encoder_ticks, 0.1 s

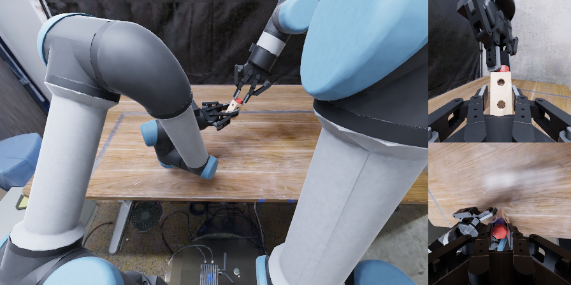R joints -185 -75 88 -86 -65 3, 537 -55 249, -25 44 -86, -25 -89 -38, 23. L joints -205 -45 120 -255 -130 0, 524 -22 204, 42 -91 0, -91 -42 -1, 35. Camera -39 28 630, 69 1 -72, 1 -100 -1
-53,1200,3051,1075,1304,2081,23,-286,1531,3415,-853,568,2049,35

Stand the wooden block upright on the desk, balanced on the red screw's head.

-60,1202,3046,1083,1314,2070,0,-287,1531,3417,-854,570,2049,0
